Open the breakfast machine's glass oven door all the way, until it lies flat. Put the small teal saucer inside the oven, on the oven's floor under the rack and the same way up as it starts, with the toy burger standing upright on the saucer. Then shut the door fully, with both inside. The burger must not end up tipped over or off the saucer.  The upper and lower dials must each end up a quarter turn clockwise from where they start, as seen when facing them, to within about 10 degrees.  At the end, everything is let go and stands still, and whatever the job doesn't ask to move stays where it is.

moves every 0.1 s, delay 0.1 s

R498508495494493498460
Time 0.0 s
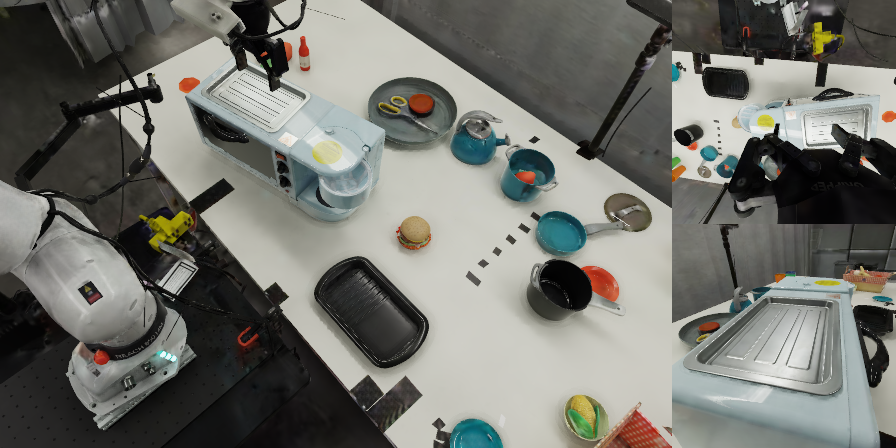C559 R463653419502600490427508568088e403559323

R495516491489487497460
R494524486482479494460
R493528484479475492460
R493531483476472490467
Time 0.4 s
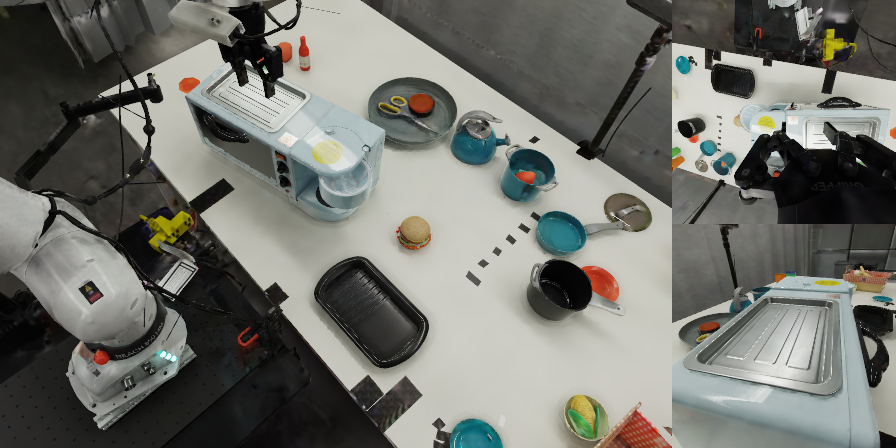C559 R461657417507598481420517557062e404559325

R494531482475470489477
R494532481474468487486
R495532480474467486500
R495531479474466484500
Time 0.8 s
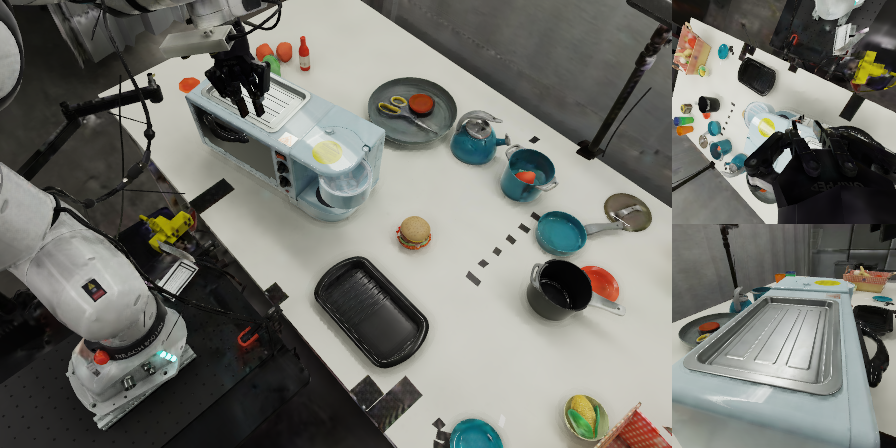C559 R458668412527589463410537524034e407560331

R495530478474465484500
R495529477475464483500
R495529477476463483500
R496528478477462482500
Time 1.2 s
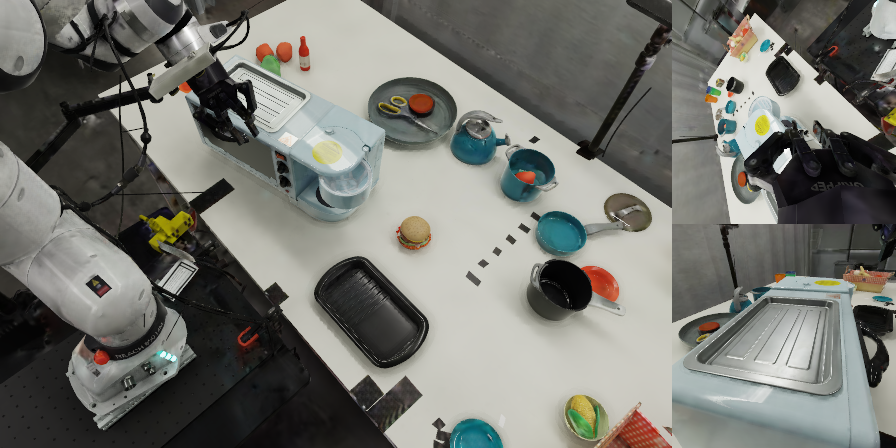C559 R455678406554572457416551481034e407561336

R496528479478461482500
R496527483479461482500
R496528486481461482500
R496528491482461482500
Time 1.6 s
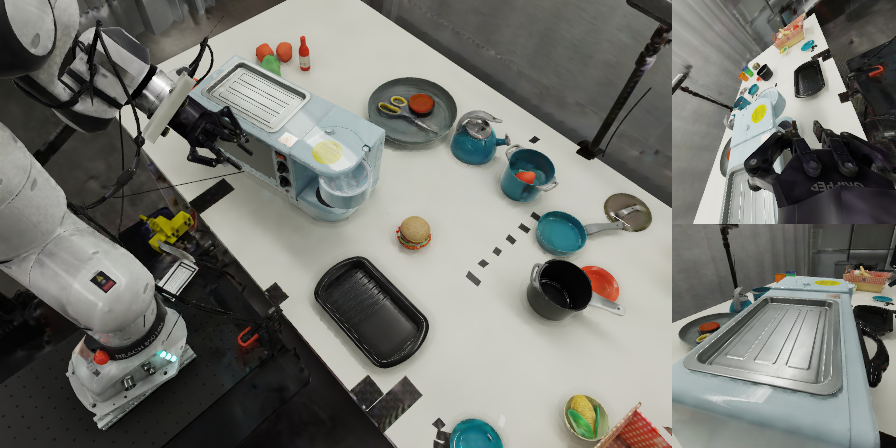C559 R453688400580552470442553438034e407562341

R496528495483461482500
R497529501483461483500
R497531506484462484500
R500533511484463486500
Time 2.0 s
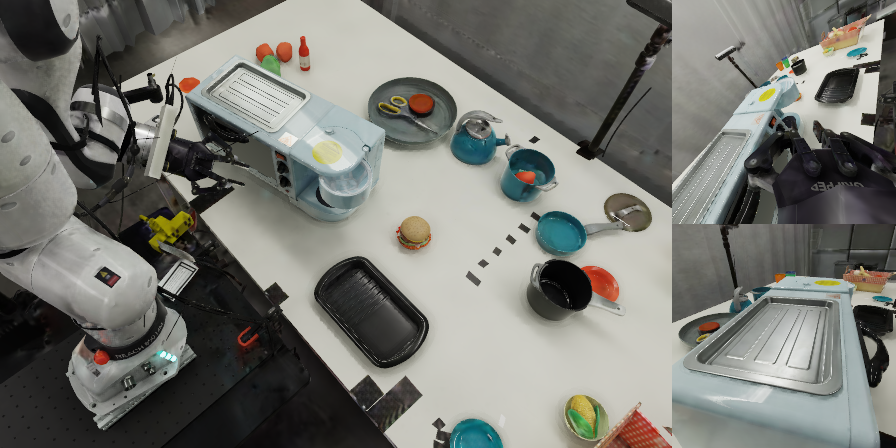C559 R452696398594535498482544412034e409565349

R501535514484464487500
R506536516484467488500
R511537516485469488500
R516538515484472489500
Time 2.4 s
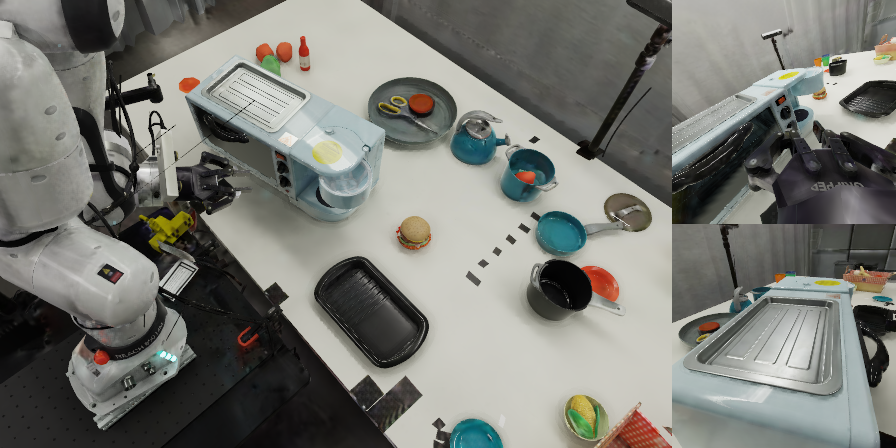C559 R453705402592525528521528406034e415572362

R519538513483475489500
R523537507483479490500
R525536503484482491500
R518525501489488493500
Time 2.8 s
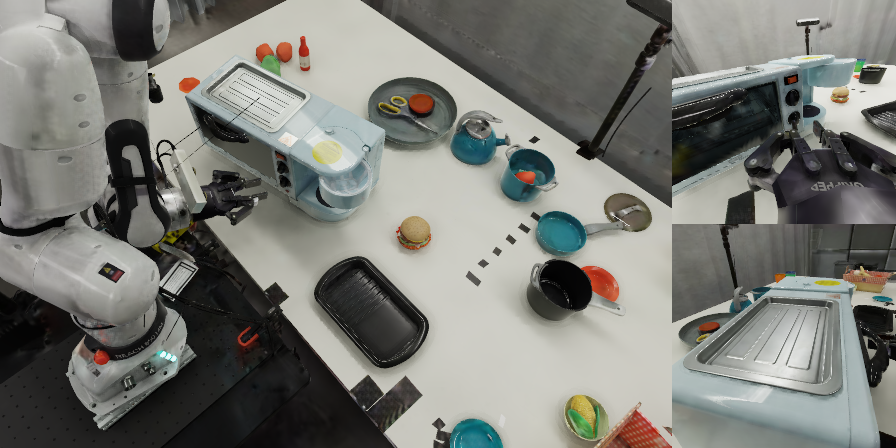C559 R459716405585524547546509412034e422581373

R510514501494493495500
R503504504498496497500
R500500507500497498500
R501498508500497498500
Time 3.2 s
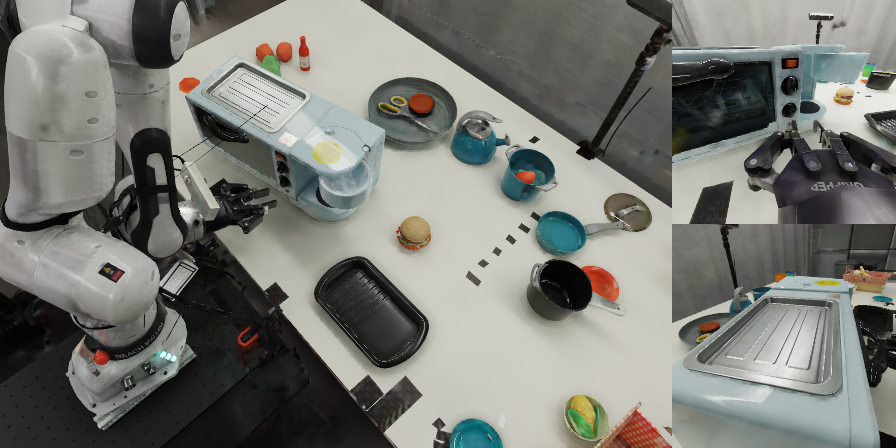C559 R462721403583526550552501414034e426586377

R501498507
R502498505
R502499503
hold
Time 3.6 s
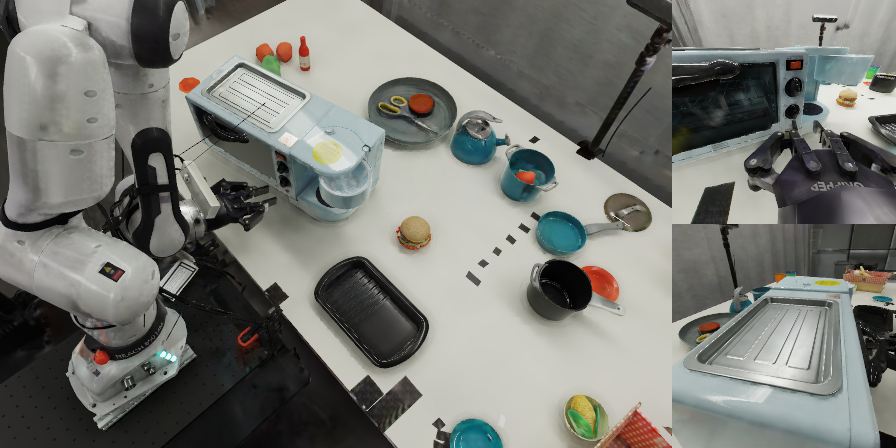C559 R462721404582524552553500415034e425586377

hold
hold
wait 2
R505501507499496500500
R510501514499491499500
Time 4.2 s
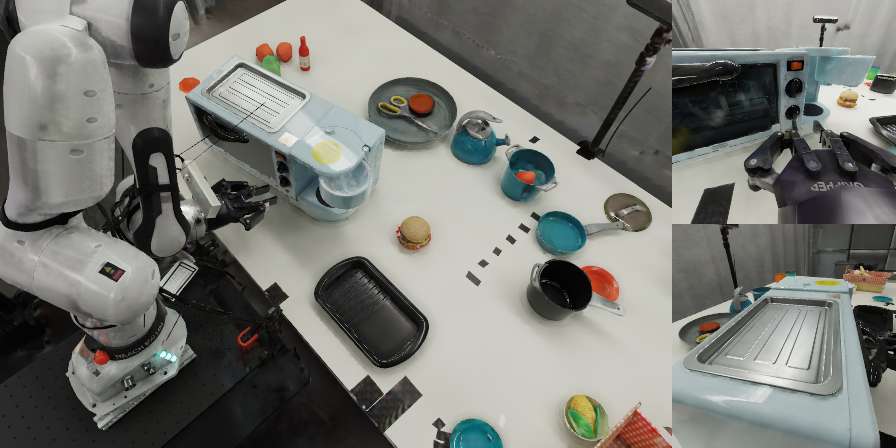C559 R462721405582524553554500416034e426586377

R515500519498488498500
R517500520498487498500
R512499513498491499500
R507499507498496500500
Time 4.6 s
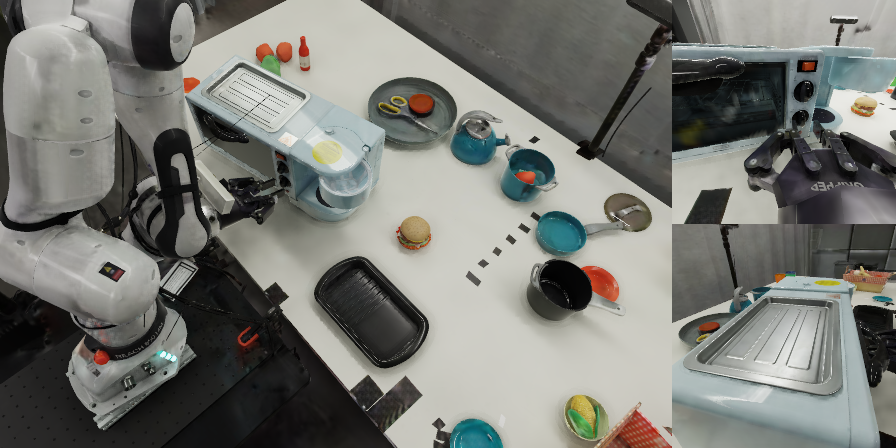C559 R466721411575523562564497424034e428586377

R502499502
hold
hold
hold
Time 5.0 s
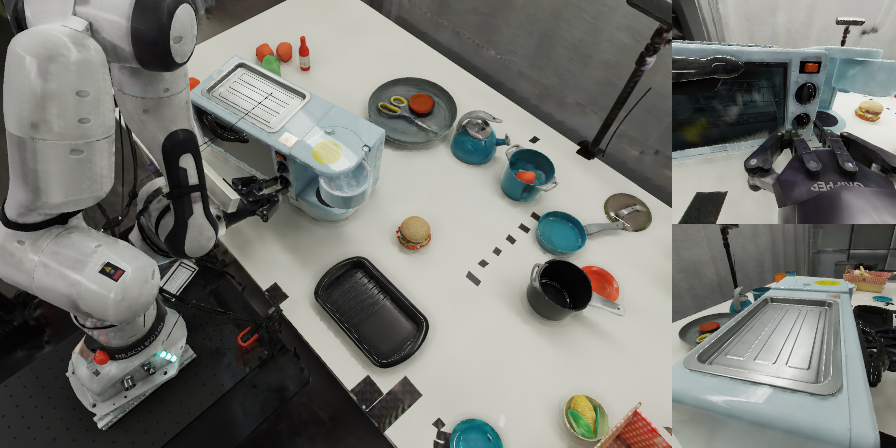C559 R467721412574522564566496425034e428586377

R500500500499500502466
R500499500499500502466
R501498500500501501468
R502497499500501501478
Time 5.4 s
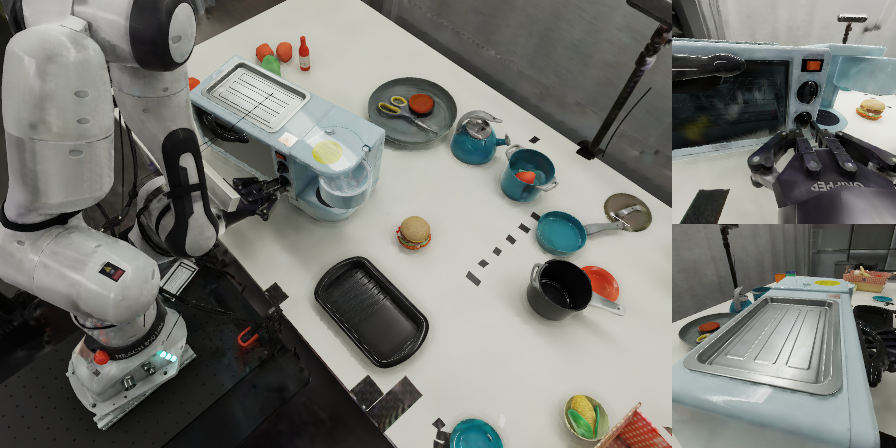C559 R467722412573524564566496425018e428586376

R500497500500500500487
R500497500501500500487
R500498500501500500487
R500498500
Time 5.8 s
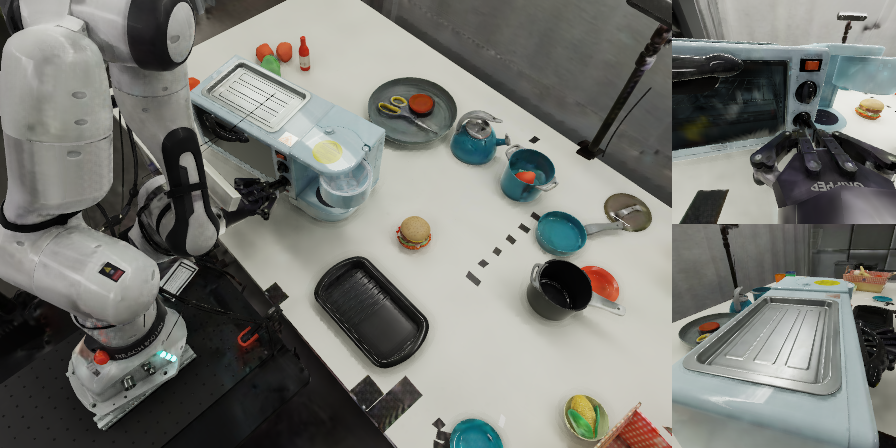C559 R467722412573525564566496425013e428585376

R500498500
R500498500
R500498500
R500498500517505513490
R500498500534509527490
R500497500547513537490
R501497500553515541490
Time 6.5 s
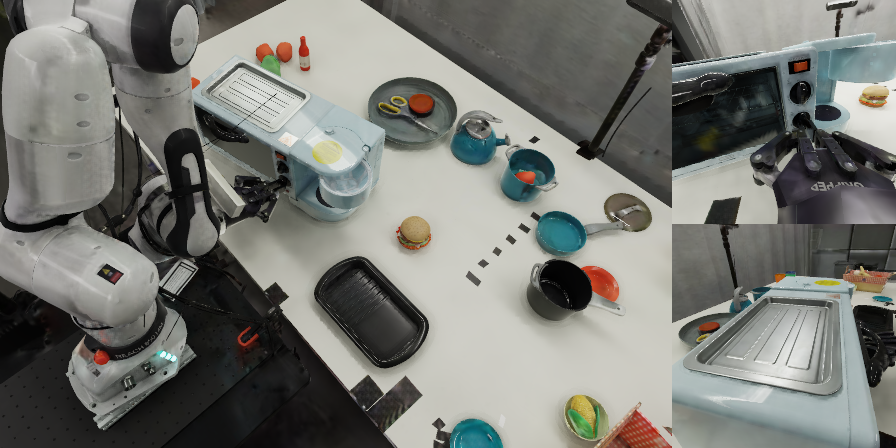C559 R467722412573525564561520423014e430585375

R501498499556516543490
R501498499557516543490e515517509
R501498498558517543490e514518511
R502499498558517544490
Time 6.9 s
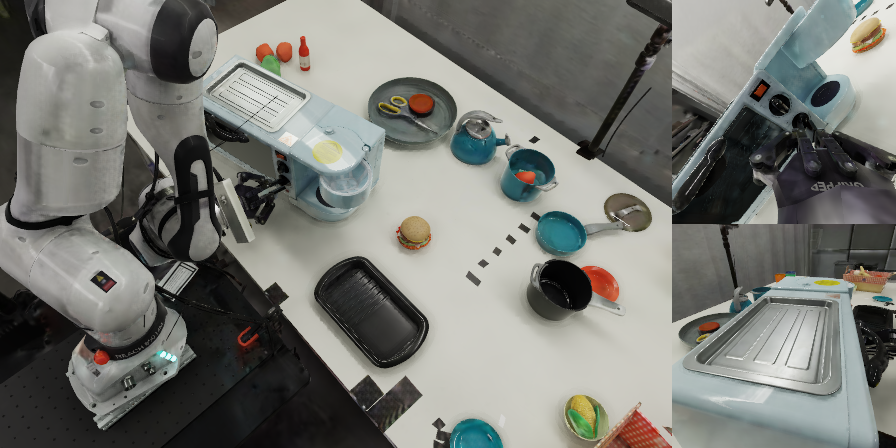C559 R467721412573522565526578444014e436586374

R502500499542513530490
R503500499525508517490
R503501499513504506490
R503501499507502502490
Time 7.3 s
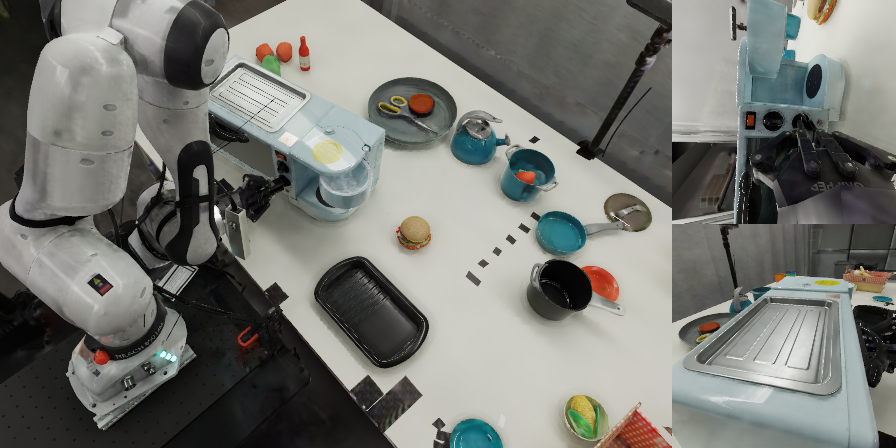C559 R466720412574520564494597477013e438588374

R503501500505502500490
R503501500503501499490
R503501500502501498490
R503501500
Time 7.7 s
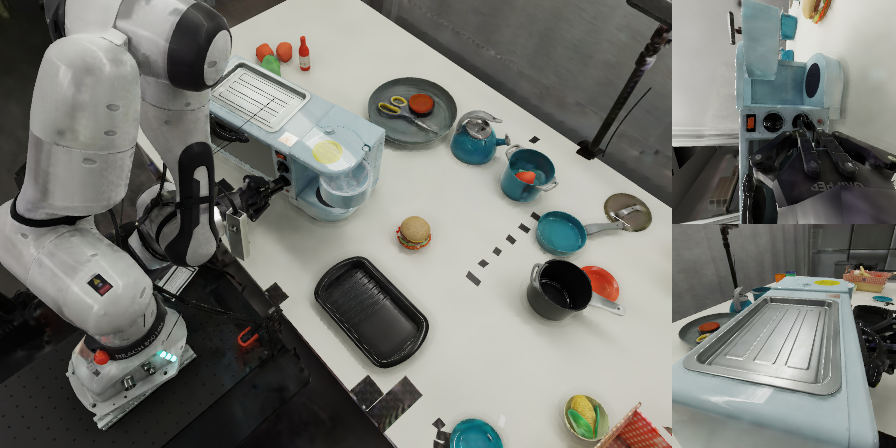C559 R466720412574519564492598481013e439589375

R503501500
R503501500
R503501500
R503501500
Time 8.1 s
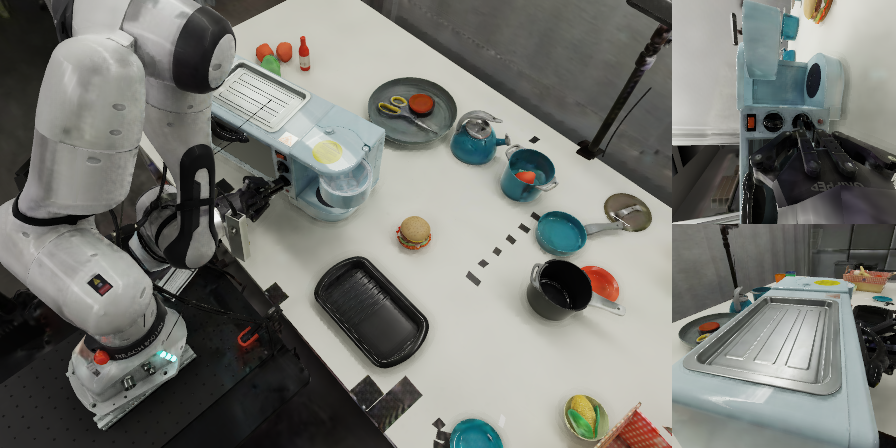C559 R466720412575517565493598482013e440591376

R503501500
R503501500500501500523
R503501500500501500524
R503501500500501500523
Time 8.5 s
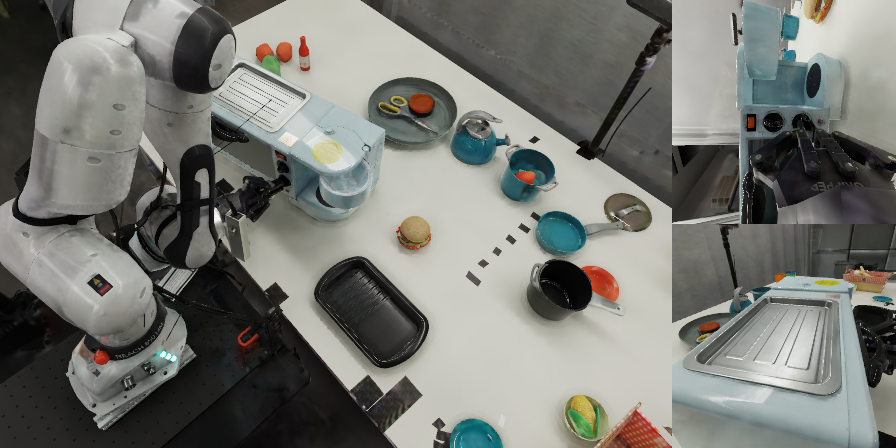C559 R467720412575516564493598483017e440591376

R500504498498501501515
R496506496498500502506
R495506497
R495505497
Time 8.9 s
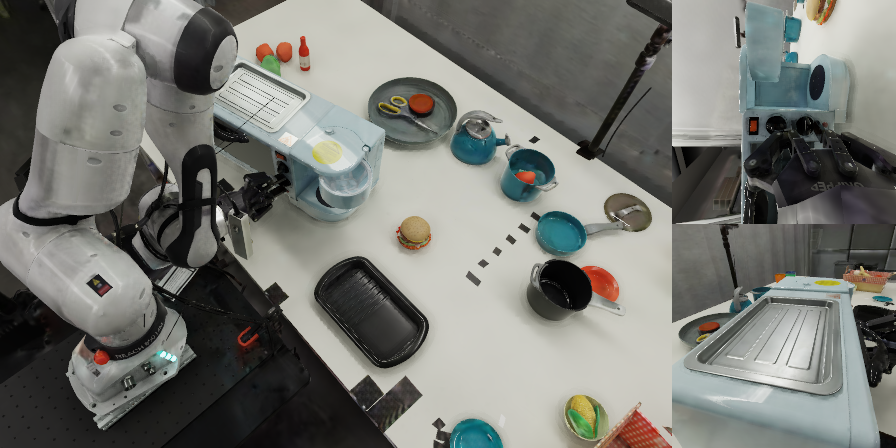C559 R468719413576515564494599484036e440591376

R495505497
R496503498
R497501499
R497500499
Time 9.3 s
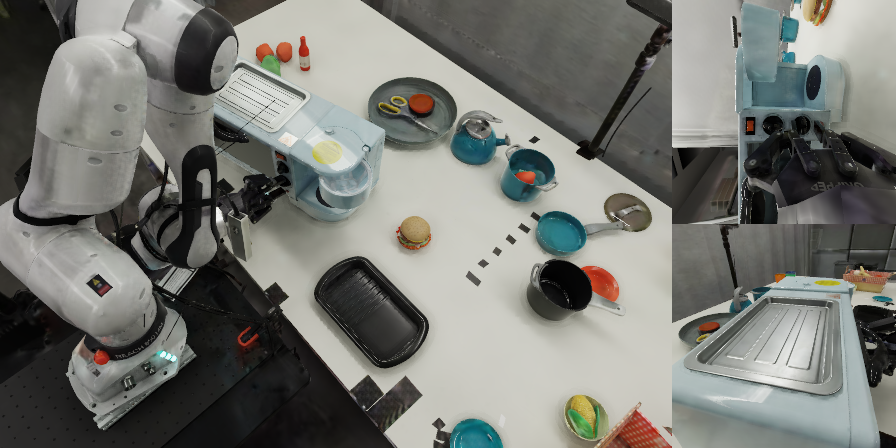C559 R468721412575517563493598483036e440591376

R497499500
R491498491500505500500
R484498482500511500500
R483493483488508490500
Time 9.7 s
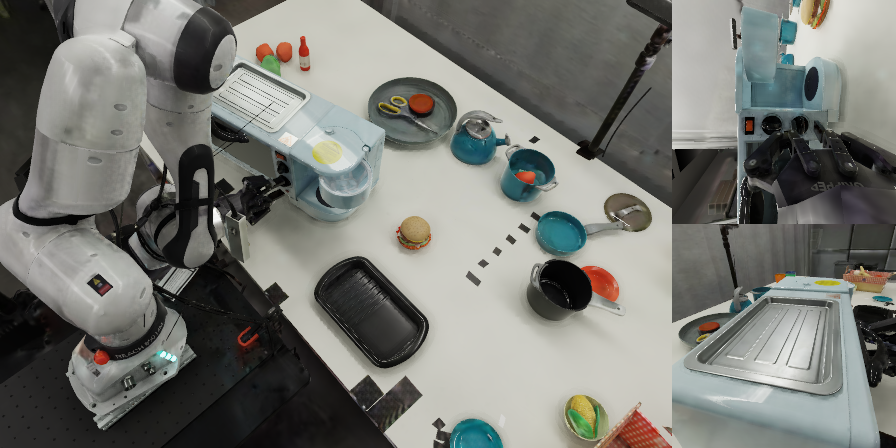C559 R467721410577518561492598482036e439591376

R484487488475502480500
R492480494461495469500
R498474499452490462500
R501469502447488459500e464470485
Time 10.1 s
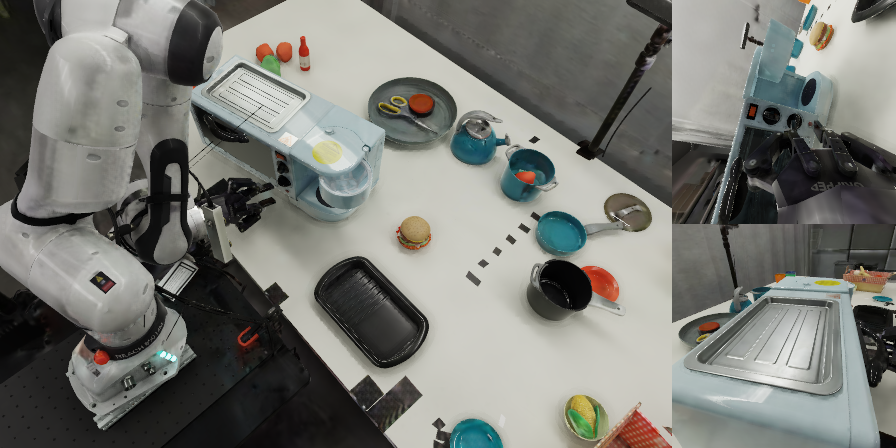C559 R462720406582519553508590457036e434590378

R503467503444487459500e463465479
R503466503443487459500
R503466504444487460500
R508471507458487468500
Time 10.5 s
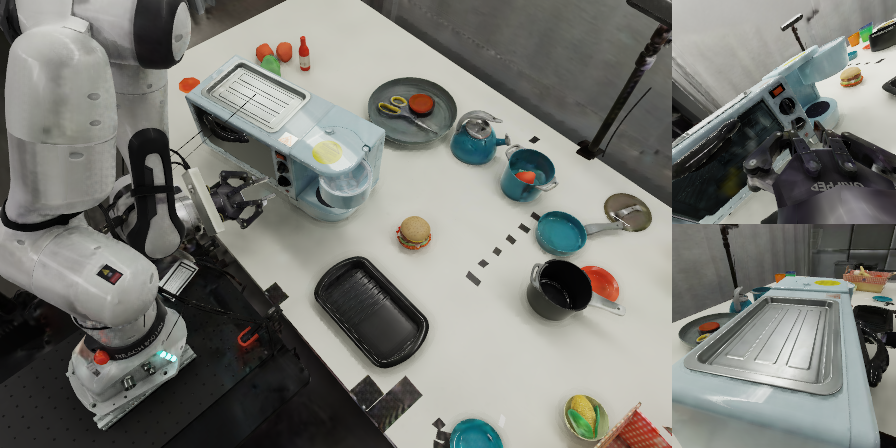C559 R462714406583517554543543421036e426584376

R512478511471487477500
R517485516484486487500
R518491519491485493500
R514494515495489496500
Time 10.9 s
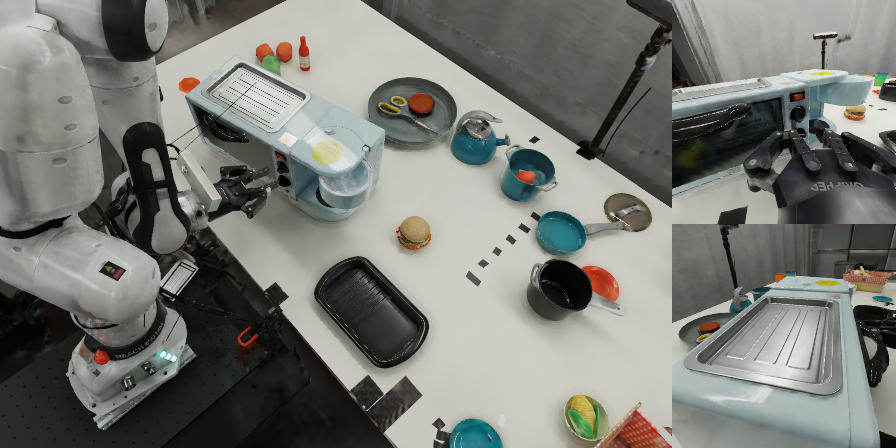C559 R464709409579515559559508419036e422579371

R510495508497493498500
R505495505498496498500
R502495504498497499500
R502495504498497499500
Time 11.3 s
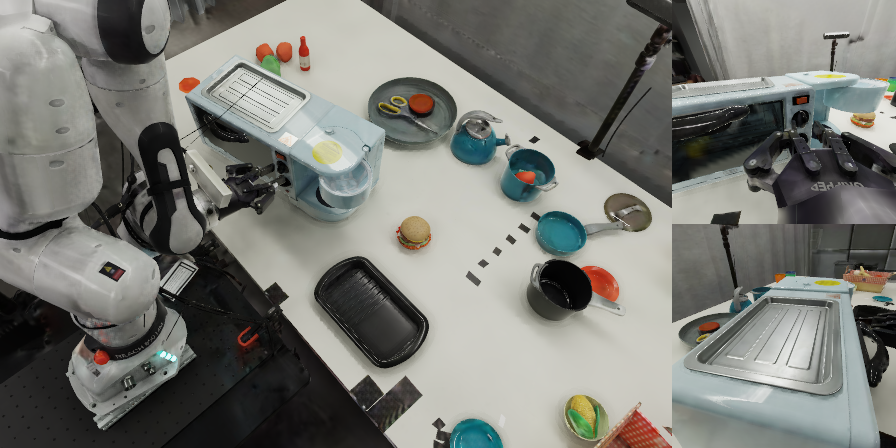C559 R467708411576515563563505423036e424578369

R502495504499497499500
R504495502
R504497500
R502499499
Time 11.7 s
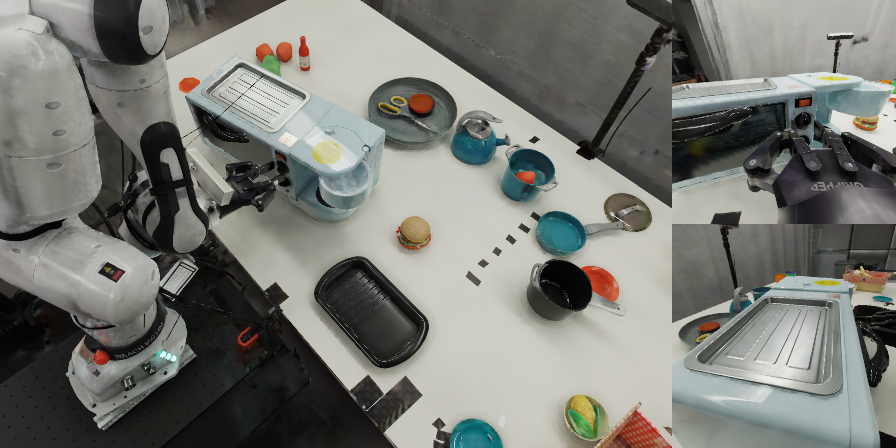C559 R467707412575515565565504424036e424577368

hold
hold
hold
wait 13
R499501501500500500464
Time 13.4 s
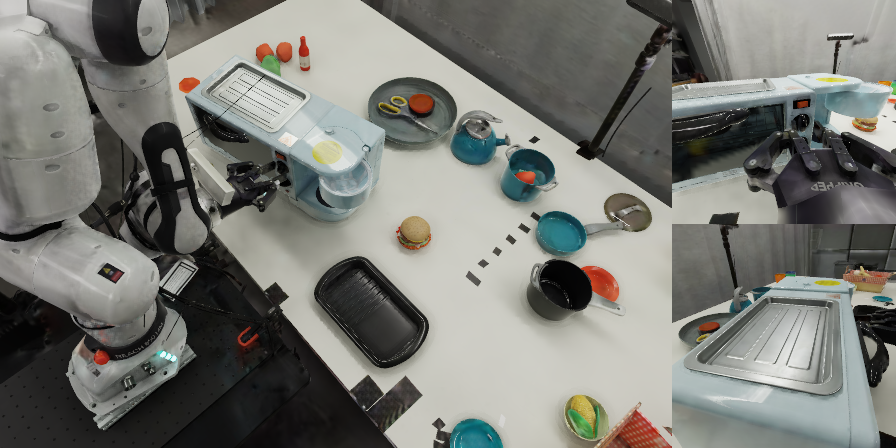C559 R467707412575515565565503424036e424576367

R499501501500500500464
R499501501500500500466
R500501501500500500476
R500501501500501500485
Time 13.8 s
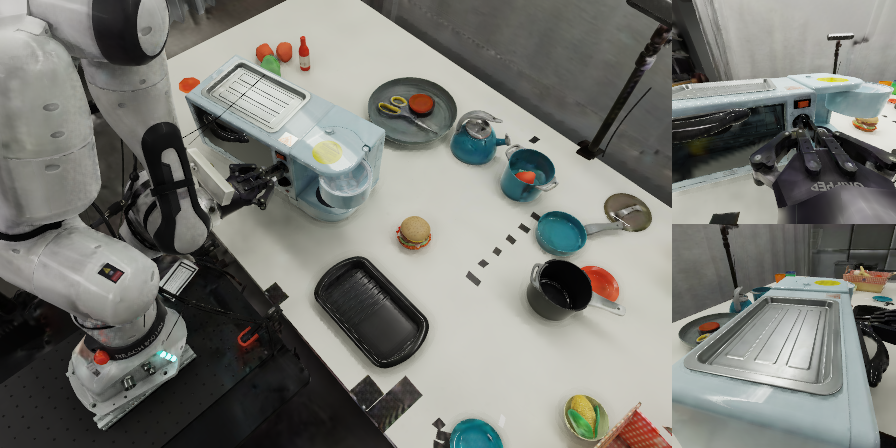C559 R467707412574515565565504424014e424576367

R500501501500501500487
R500501501500501500487
R500501501500501500487
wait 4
R500501501517503514490
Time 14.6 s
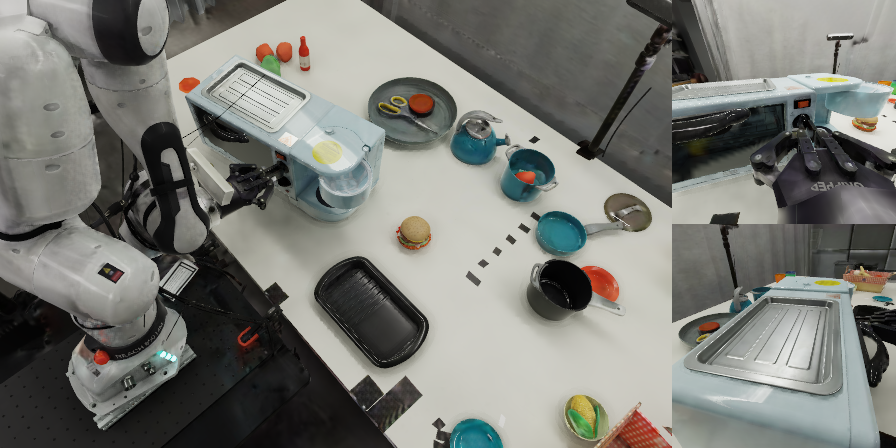C559 R467707412575515565565504424013e424576367

R500501501534505528490
R500501501547507539490
R500501501554508543490
R500501500557507545490
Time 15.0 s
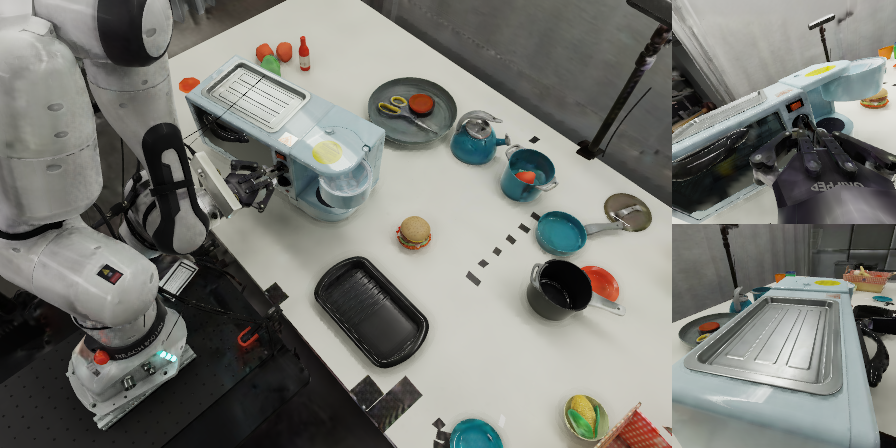C559 R467707412575514564554543427014e426577367

R500500501558507546490
R500500501559507546490e518513508
R501500501559507547490e518513508
R501500502542505533490
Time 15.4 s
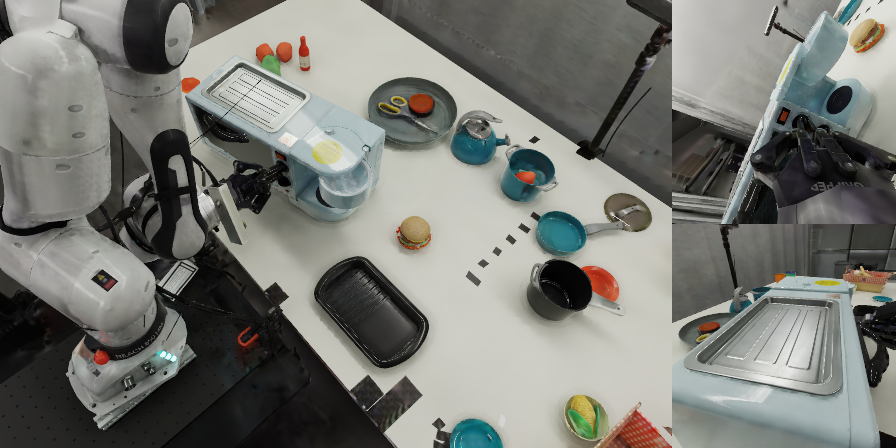C559 R467707412576511564516593466013e430580369

R501500502525502519490
R502500502512500508490
R502500502507499504490
R502500502504499502490
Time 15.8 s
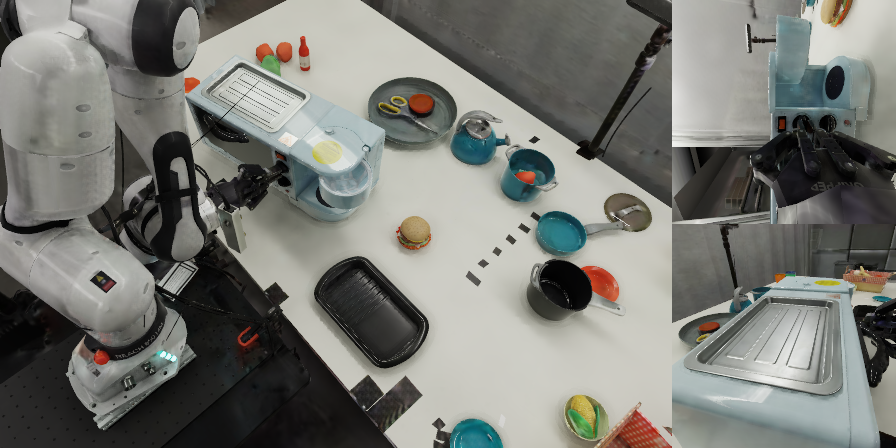C559 R467707411577509564495599491013e431581370

R502500502503499501490
R502500502
R502500502
R502500502502499500524
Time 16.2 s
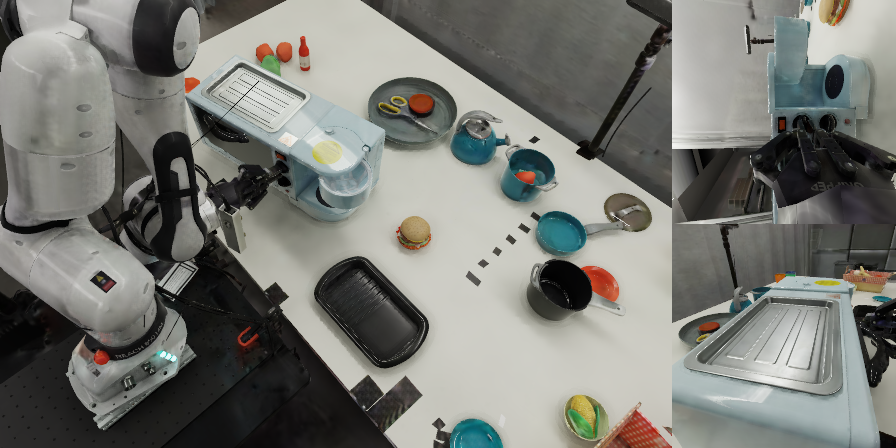C559 R467707411577509564494600493012e431581370

R502500502502499500524
R502500502502499500524
R503499500502499500515
R503497498502499500506
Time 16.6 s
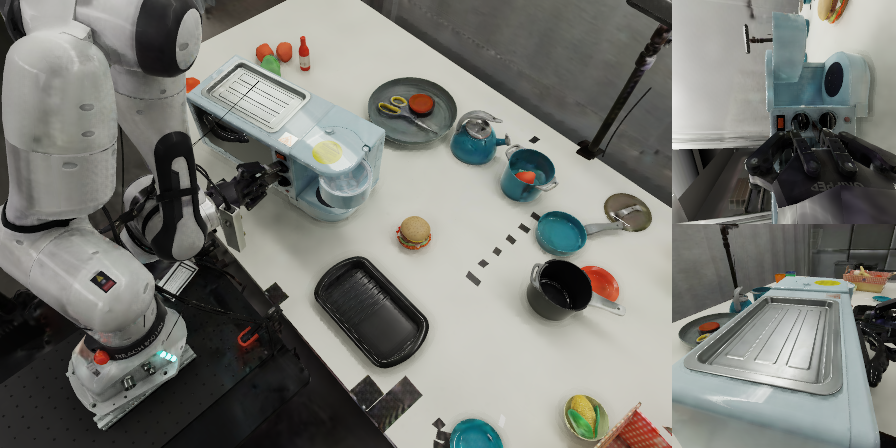C559 R466707413576510564493600493033e432582371

R503496497
R502496497
R500497497
R498497497
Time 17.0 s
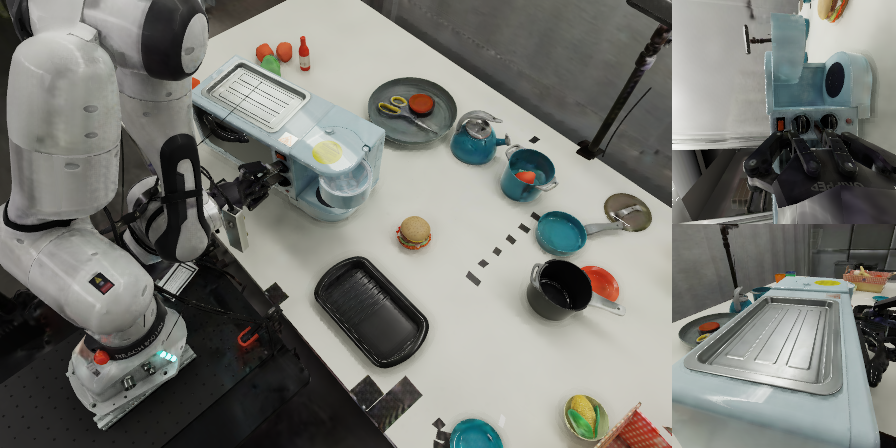C559 R468707413576509564493600495036e434582371

R498498497
R499498498
R499498500
R491498490500506499500
